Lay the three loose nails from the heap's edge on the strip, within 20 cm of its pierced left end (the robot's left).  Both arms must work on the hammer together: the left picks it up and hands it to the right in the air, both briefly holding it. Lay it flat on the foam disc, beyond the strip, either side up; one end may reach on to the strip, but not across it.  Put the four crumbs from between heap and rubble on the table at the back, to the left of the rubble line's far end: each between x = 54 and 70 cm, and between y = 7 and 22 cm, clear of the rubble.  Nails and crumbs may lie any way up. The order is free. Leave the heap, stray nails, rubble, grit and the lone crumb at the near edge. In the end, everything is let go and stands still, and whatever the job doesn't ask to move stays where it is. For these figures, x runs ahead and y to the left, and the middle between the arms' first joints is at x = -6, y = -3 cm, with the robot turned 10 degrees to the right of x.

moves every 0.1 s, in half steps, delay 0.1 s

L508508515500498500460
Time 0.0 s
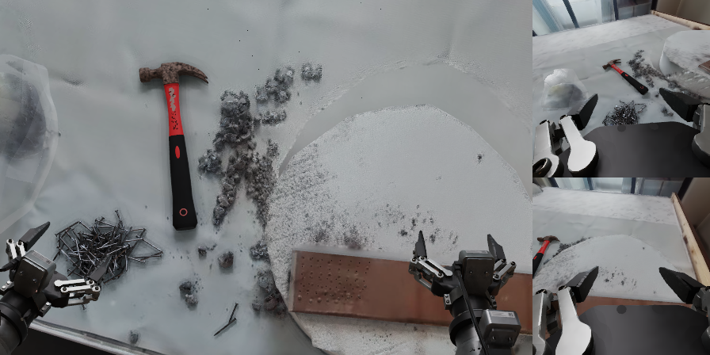C573 R570770312505558582600500495101e566719157 L434771310538557572588501453101e380682182

L517518530498494500460
L538536561496484501463
L554550585494476499483
L570556602491470497494
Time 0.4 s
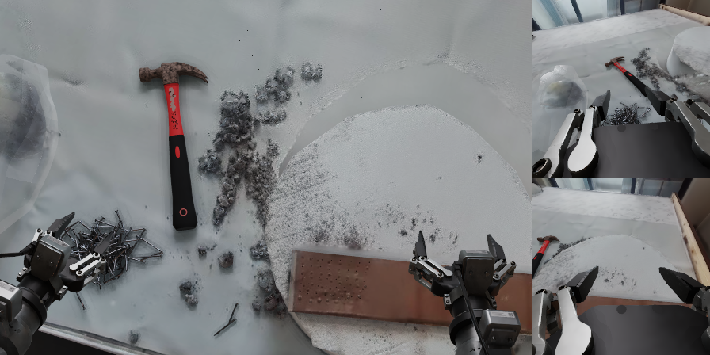C573 R570770312505558582600500495101e566719157 L439778320530560574593500462057e386695188

L572560612490464500500
L578558615492460499500
L580558615491458497500
L573564606490462498500
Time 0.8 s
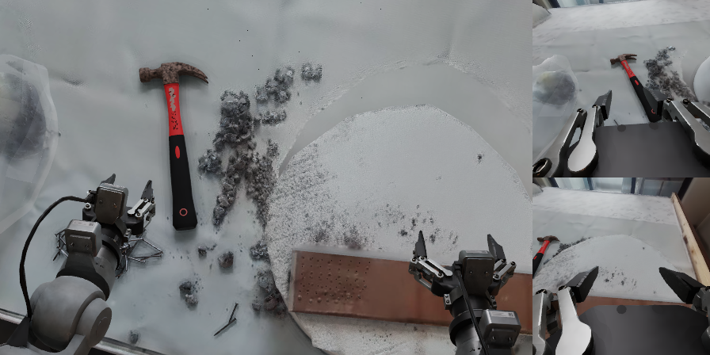C573 R570770312505558582600500495101e566719157 L451791342507566575600499491056e408719203

L562566602490464500500e621568619
L539566581492474499500e573538608
L528564564494484499500
L506554538494490503500
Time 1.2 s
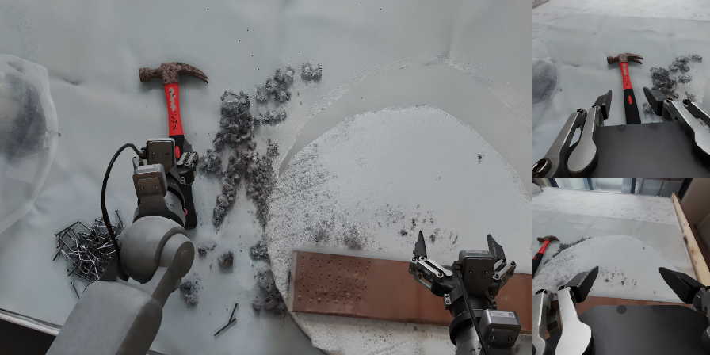C573 R570770312505558582600500495101e566719157 L459804358494570571599498510056e426731221

L504540524496494501500e503502546
L500520510e486498528
L495508505
hold
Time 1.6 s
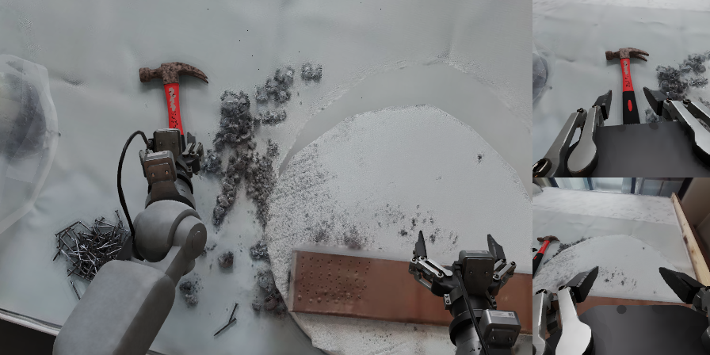C573 R570770312505558582600500495101e566719157 L460808361492571570599498513056e428732228

hold
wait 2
L500506502
L502512502
L502514502500498500500
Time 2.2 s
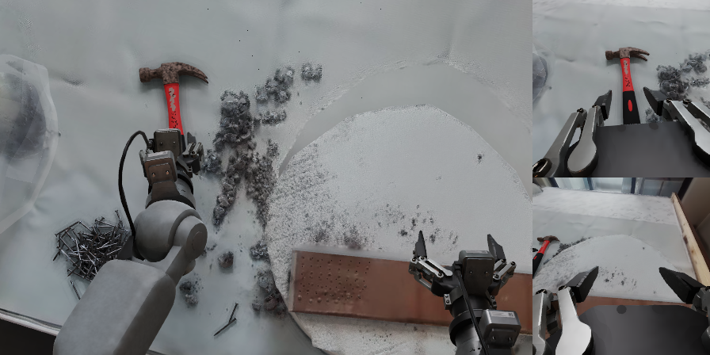C573 R570770312505558582600500495101e566719157 L460810362492571570599499513056e428732229

L504514501e487496520
L507514503e484496525
L503512506
L502514502
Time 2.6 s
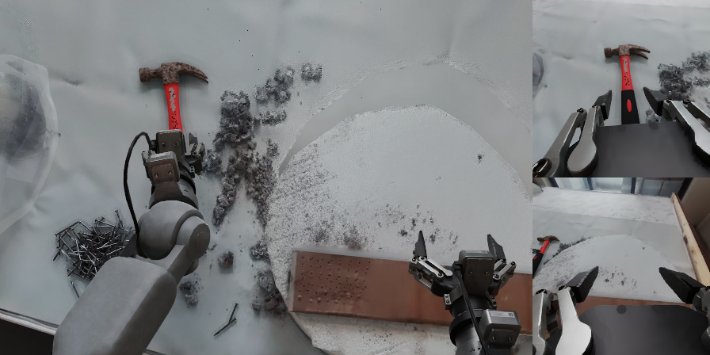C573 R570770312505558582600500495101e566719157 L461812362491571570599499514056e427731231

L502516500
L504514497e490496516
L504514497e487496518
L500512500
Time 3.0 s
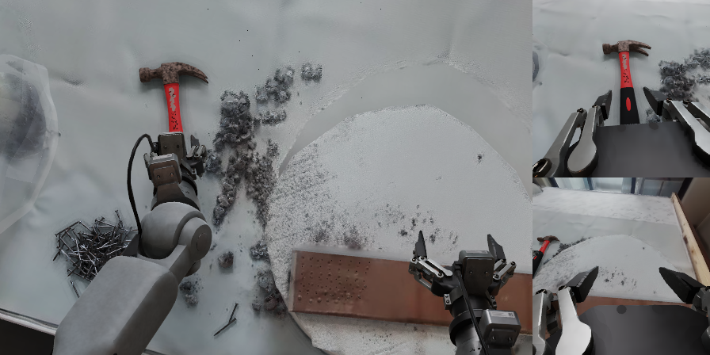C573 R570770312505558582600500495101e566719157 L461815362491571570599498514056e426731233

L500514500
L502514500
L502514500
L504514499e493496517
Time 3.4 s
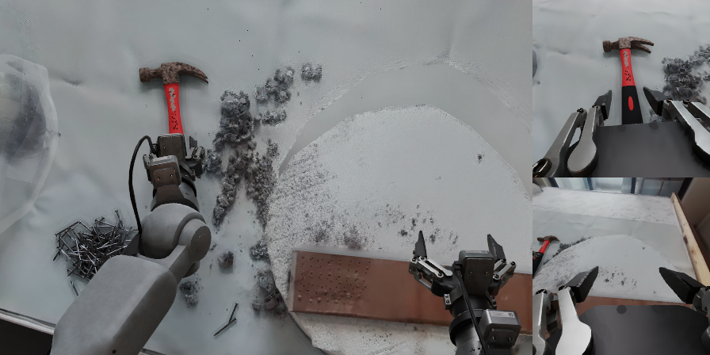C573 R570770312505558582600500495101e566719157 L460817362491571570599499514056e425731235

L504514499e491496520
L500514502
L500512500
L502512498
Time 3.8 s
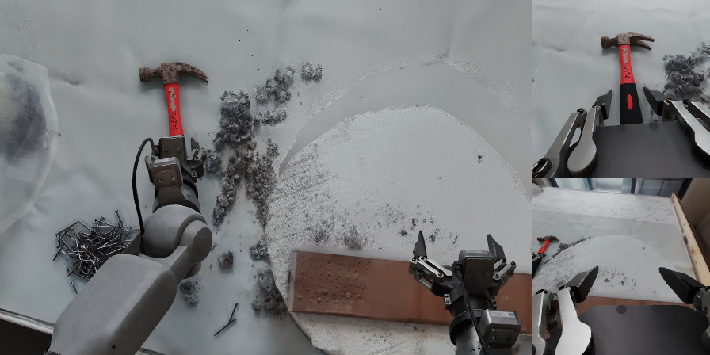C573 R570770312505558582600500495101e566719157 L460820362491571570599499514056e424730237

L504508499
L506508499e494496515
L506510497e492496515
L500500500500500500500
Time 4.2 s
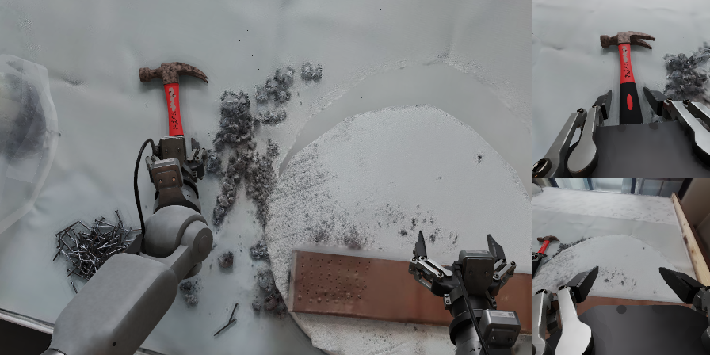C573 R570770312505558582600500495101e566719157 L461820363491571570599498514056e424730238

L500500500
hold
hold
hold
R500500500500500500460 L500498498500500500460
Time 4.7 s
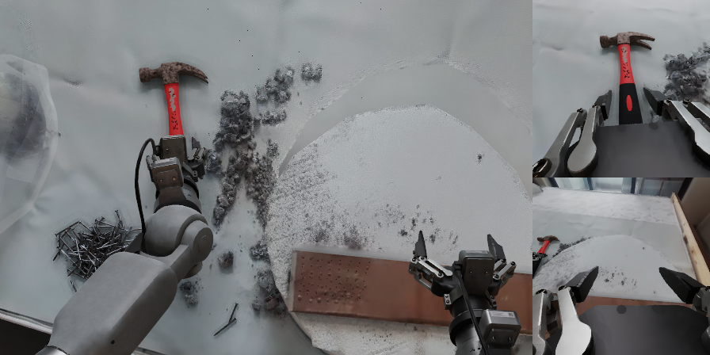C573 R570770312505558582600500495101e566719157 L461820363491571570599498515056e423730239

R500500500500500500460 L500496498500500500460
R500500500500500500464 L502496500500502500460
R500500500500500500483e512496500 L500498500500500500472
R484496504500494500493e523496505 L500478500500500500472
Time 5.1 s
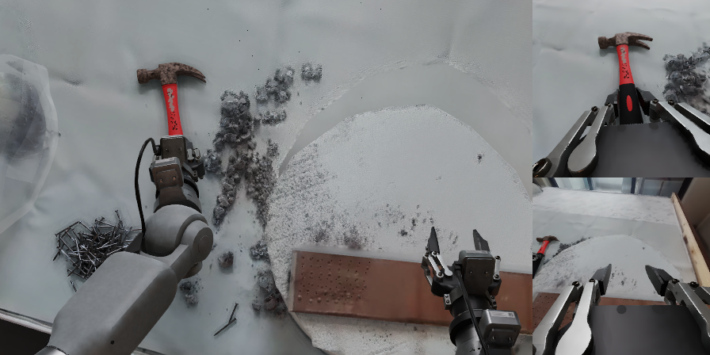C573 R570771312505558582600500494060e567719158 L461820363491571570599498514030e423729239

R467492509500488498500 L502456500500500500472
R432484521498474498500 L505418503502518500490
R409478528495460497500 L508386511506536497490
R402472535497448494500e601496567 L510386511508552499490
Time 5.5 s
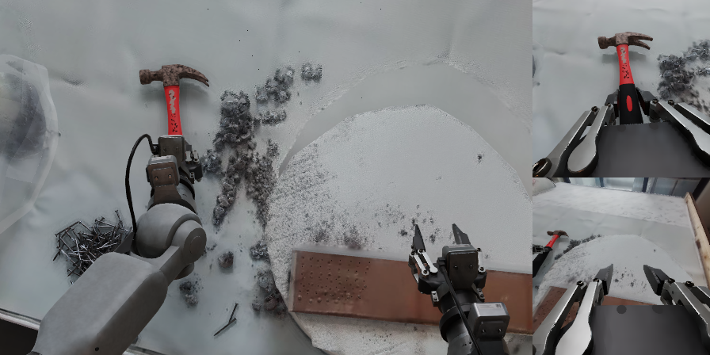C573 R560769313494559580600499508055e574718161 L461813361496573568600499506030e416727237

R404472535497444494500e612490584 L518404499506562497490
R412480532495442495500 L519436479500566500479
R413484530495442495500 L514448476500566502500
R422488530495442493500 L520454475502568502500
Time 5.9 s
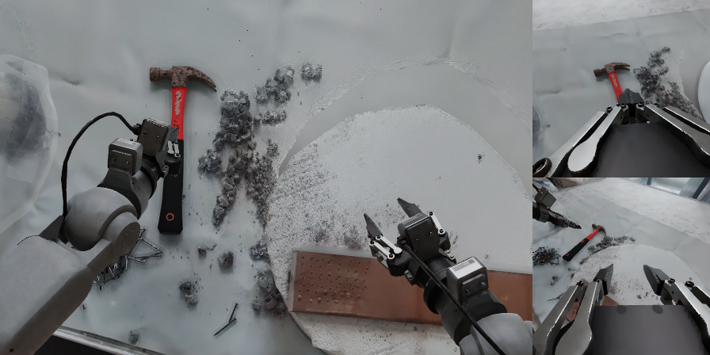C573 R538764319461563568586497551055e593717177 L465795359531571563590498458000e393714240

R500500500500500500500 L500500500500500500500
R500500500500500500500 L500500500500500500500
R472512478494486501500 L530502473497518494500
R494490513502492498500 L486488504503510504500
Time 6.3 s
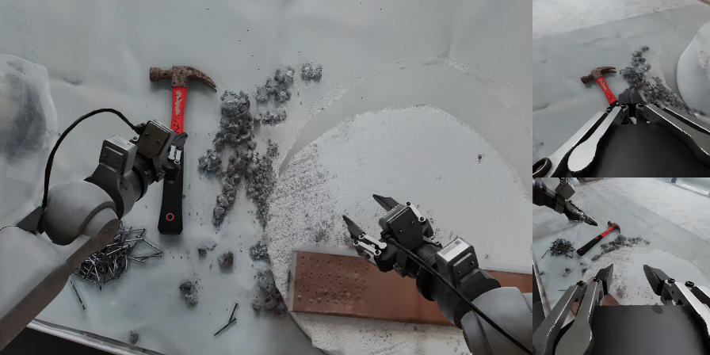C573 R533764319455564563581498559055e598716184 L467793357539571559585497448000e387708242

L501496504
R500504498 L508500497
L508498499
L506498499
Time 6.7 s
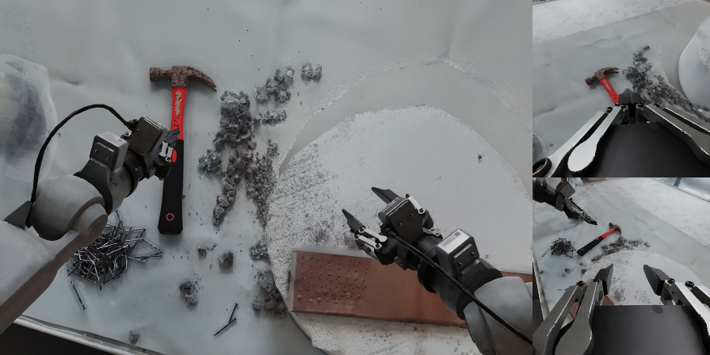C573 R533764321455564562579497561055e599716187 L466792358539571559584498446000e385706243

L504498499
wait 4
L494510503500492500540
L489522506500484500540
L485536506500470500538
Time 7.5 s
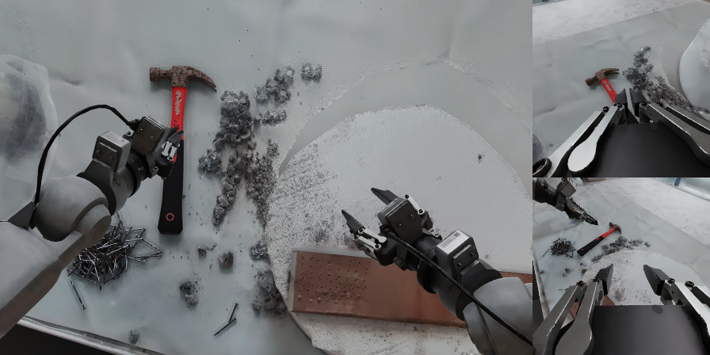C573 R533764320455564562580497560055e599716187 L466793358536570561587499450027e388709242

L477546508500458500518
L484550502498454498506
L484550502498454500500
L488544504500462500500
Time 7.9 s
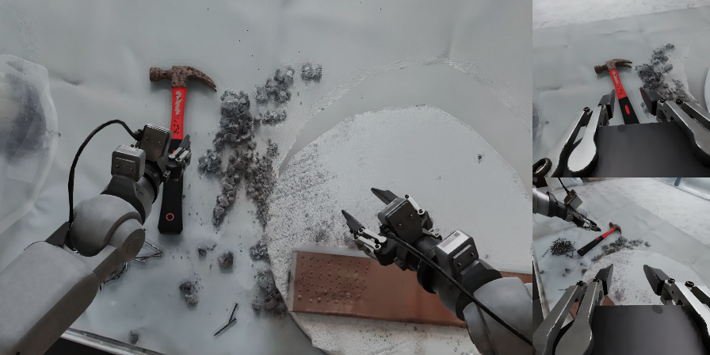C573 R533764320455564562580497560055e599716187 L462802360515571569598499479045e399718238

L492542499500468500500
L486538500498476500500
L492532499498484500500
L488516504500490500500
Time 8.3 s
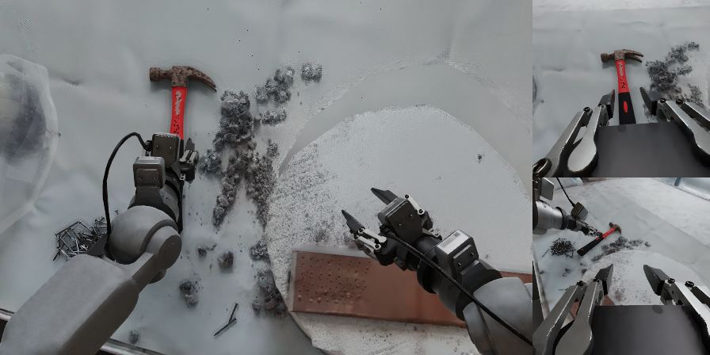C573 R533764320455564562580497560055e599716187 L462809360503571570600499496045e408724236

L492506501
L492502501
L494502501
L494502501
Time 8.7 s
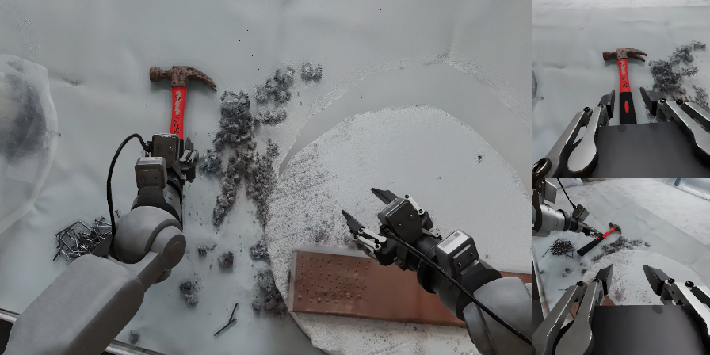C573 R533764320455564562580497560055e599716187 L461809360503571571600499497045e410725236

L494502499
L494502501
hold
hold
hold
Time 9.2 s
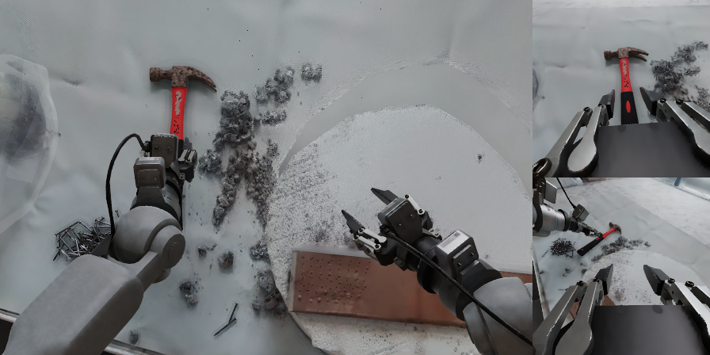C573 R533764320455564562580497560055e599716187 L461810360502571571600499498045e410725236

hold
L500506500
L498512500
L500514498
L502512500500498500500
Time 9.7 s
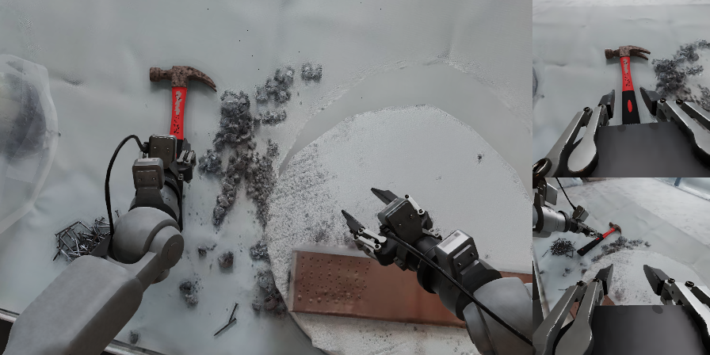C573 R533764320455564562580497560055e599716187 L460811360502571571600499498045e410725236

L504514501
L502512502
L500514500
L504514499
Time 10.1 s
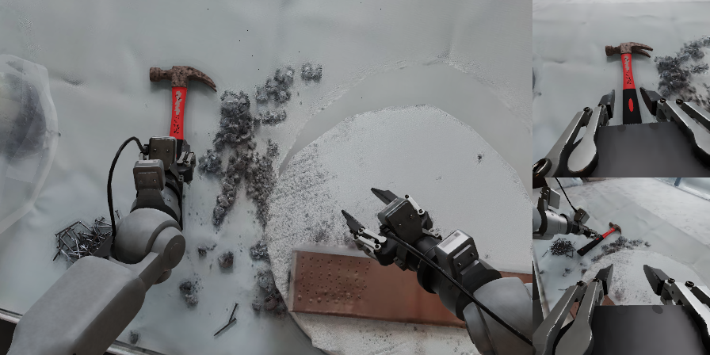C573 R533764320455564562580497560055e599716187 L459814361501571571600499500045e412726236

L506514499
L504512499
L504514501
L504514499
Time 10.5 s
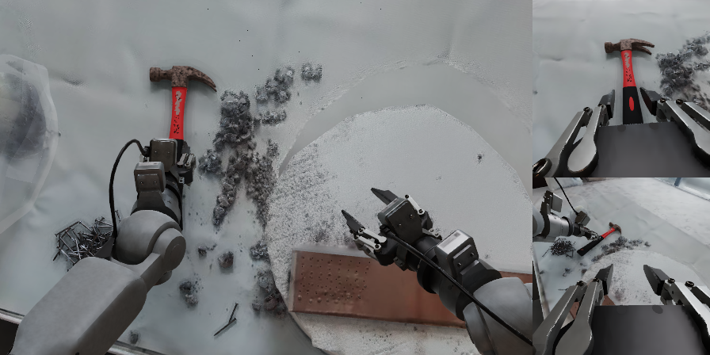C573 R533764320455564562580497560055e599716187 L459816361501571571600499500045e413726237

L506514499
L504514499
L504512501
L504512501
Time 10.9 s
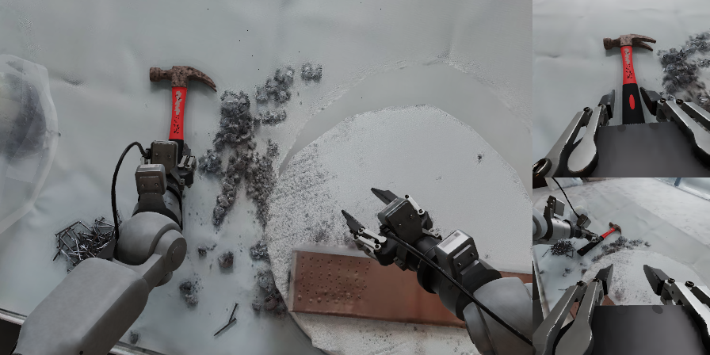C573 R533764320455564562580497560055e599716187 L459819360501571571600499500045e414726237

L506514501
L506512499
L504510499
L503512495
